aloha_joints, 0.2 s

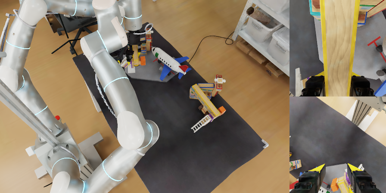R joints 26 -65 43 79 -62 -14 -133, 525 80 308, 11 -11 -99, -57 81 -15, 46. L joints -22 -49 33 76 8 22 -66, 670 213 136, -12 -23 -96, 88 -48 0, 31. Camera 181 -611 1260, 28 41 -87, 83 -56 0
[-0.389, -0.851, 0.573, 1.321, 0.132, 0.379, -1.148, 0.37, 0.456, -1.143, 0.745, 1.372, -1.076, -0.252, -2.330, 0.54]

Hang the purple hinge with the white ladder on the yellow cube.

[-0.437, -0.774, 0.574, 1.471, 0.152, 0.429, -1.170, 0.00, 0.456, -1.143, 0.745, 1.372, -1.076, -0.252, -2.330, 0.55]
